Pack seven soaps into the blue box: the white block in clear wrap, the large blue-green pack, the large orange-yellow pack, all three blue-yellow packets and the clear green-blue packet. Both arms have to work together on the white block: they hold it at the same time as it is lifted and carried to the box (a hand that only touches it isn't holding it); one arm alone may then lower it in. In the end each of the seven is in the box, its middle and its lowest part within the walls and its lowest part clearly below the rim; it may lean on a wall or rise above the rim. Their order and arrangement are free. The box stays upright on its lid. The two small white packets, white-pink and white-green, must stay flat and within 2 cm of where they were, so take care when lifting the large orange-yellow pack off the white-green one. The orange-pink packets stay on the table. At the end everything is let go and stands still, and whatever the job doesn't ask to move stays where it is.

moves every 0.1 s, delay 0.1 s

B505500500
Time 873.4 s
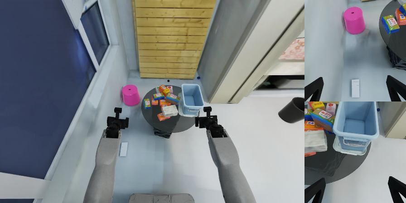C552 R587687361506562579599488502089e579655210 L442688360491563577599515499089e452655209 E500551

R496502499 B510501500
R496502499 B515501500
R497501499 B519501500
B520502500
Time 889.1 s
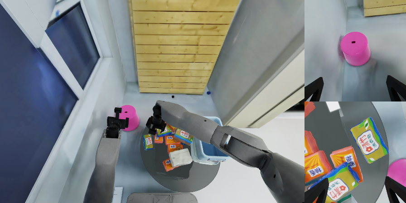C551 R499701341492597477404498527080e582622284 L438685359491563577599515500089e449652209 E500551

R464511498507472499500
R471509498506477499500
R480506499503485500500
R490505500502491500500
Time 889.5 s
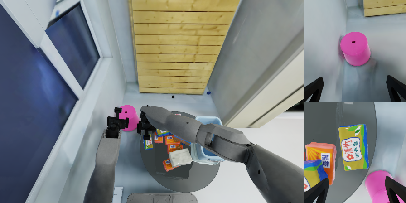C551 R485705339500599485401499489080e570620287 L438685359491563577599515500089e449652209 E500551

R497503501501496500500e497494507
R500501502e500494507
R501499505
R501499505
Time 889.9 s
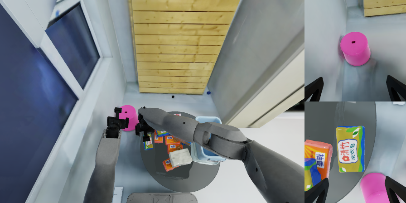C551 R483707338502599486402499483080e568618289 L438685359491563577599515500089e449652209 E500551

R501501502
R501502500
hold
R502509501
R503516502500499500500
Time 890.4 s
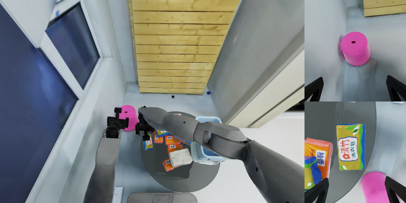C551 R483706340501599486401499483080e567618289 L438685359491563577599515500089e449652209 E500551

R506526503
R505532501500497499500
R502529497e487500500
R500522495e490499501
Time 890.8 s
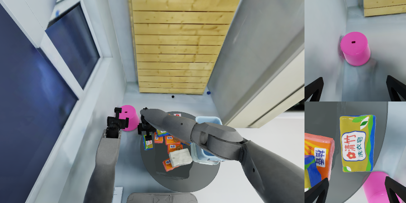C551 R486716342502599487402500482080e565619288 L438685359491563577599515500089e449652209 E500551

R498513499
R497508503
R499505501
R499503499
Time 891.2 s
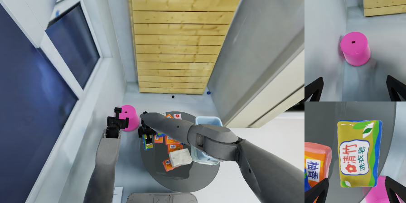C551 R487722340502599486402500481080e562619288 L438685359491563577599515500089e449652209 E500551

hold
hold
R497505497
R496509495
R496516494
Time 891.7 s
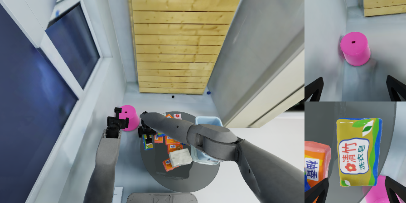C551 R486722341502599487402500481080e561619287 L438685359491563577599515500089e449652209 E500551

R498522494
R499520494
R499515495
R499508497499499501463
